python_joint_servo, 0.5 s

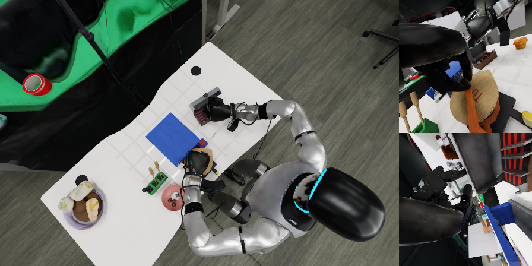R joints -56 -51 92 21 -65 28 -26, 418 -163 146, 78 -39 -49, 42 91 -6, 22, tips -8 72 127, 1 103 125, -44 51 62. L joints -64 55 -95 5 31 -10 25, 297 74 117, 17 0 -98, -9 100 -1, 14, tips -14 -76 124, -12 -100 123, -52 -48 59. Camera 248 129 950, 15 -19 -97, -80 -61 0
right.servo_j([-0.975, -0.887, 1.601, 0.366, -1.134, 0.488, -0.451])
right.gripper.move(0.022)
right.move_thumb(-0.008, 0.072, 0.127)
right.move_index(0.001, 0.103, 0.125)
right.move_middle(-0.044, 0.051, 0.062)
left.servo_j([-1.124, 0.965, -1.650, 0.091, 0.545, -0.169, 0.428])
left.gripper.move(0.014)
left.move_thumb(-0.014, -0.076, 0.124)
left.move_index(-0.012, -0.100, 0.123)
left.move_middle(-0.052, -0.048, 0.059)

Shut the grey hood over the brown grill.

right.servo_j([-1.028, -0.727, 1.566, 0.814, -1.043, 0.292, -0.671])
right.gripper.move(0.034)
right.move_thumb(-0.008, 0.069, 0.128)
right.move_index(0.001, 0.105, 0.125)
left.servo_j([-1.160, 1.013, -1.631, 0.030, 0.505, -0.178, 0.388])
left.gripper.move(0.000)
